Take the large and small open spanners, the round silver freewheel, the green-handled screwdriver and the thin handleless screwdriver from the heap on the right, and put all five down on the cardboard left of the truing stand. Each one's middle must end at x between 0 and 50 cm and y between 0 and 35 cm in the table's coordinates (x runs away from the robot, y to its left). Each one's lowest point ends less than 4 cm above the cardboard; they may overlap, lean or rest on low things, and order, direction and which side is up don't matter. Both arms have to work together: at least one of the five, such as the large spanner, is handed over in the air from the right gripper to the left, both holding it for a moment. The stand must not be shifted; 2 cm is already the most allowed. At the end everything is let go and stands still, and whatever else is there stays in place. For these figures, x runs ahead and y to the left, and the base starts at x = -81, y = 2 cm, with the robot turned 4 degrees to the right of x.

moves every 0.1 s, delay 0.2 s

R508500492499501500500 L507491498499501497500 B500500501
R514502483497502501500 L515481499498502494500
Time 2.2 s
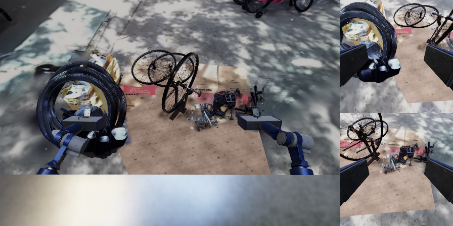C557 R602683366502567574600497500086e603632237 L404684366498568573600504499087e400632237 E500558

R522503474496504501500 L522472498497503491500
R527503468495505501500 L526466497497503490500
R534504461494506502500 L532458495496504488500
R539503457493506502500 L537453494495505485500
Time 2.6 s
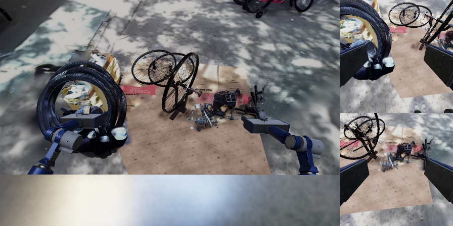C557 R608682361504569572600498496086e605631232 L408678364505571570600496497087e396632238 E500558

R542503453492507502500 L539449494495506484500
R543503451493507502500 L540447493495506484500
R544503451493507502500 L540445493495505484500
R545503451492508503500 L540445494495505484500
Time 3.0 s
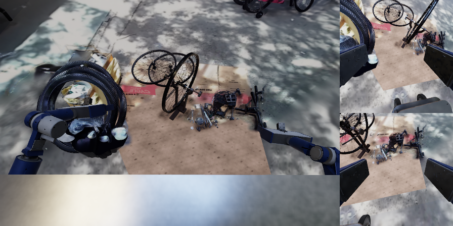C557 R627682341509576564599500485086e614628220 L425656360528573563596472490087e393630247 E500558

R544503451492508503500 L540446494495506484500
R544503451493507502500 L540445493495506484500
R544503450493507502500 L540445493495506484500
R545503450492508502500 L540444493495506484500
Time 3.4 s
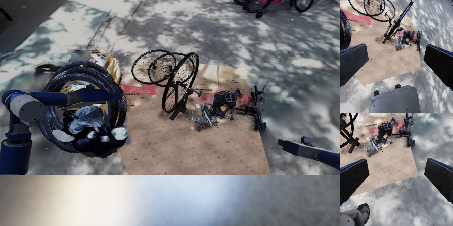C557 R644682324513582556597502475086e622623209 L439637356547570554587453486087e394628259 E500558

R544503450492508502500 L540444493495505484460
R544503450493507502500 L540444493495505483460
R541503453493507503500 L540445493495506483479
R538502457494507503500 L540445492495506484493
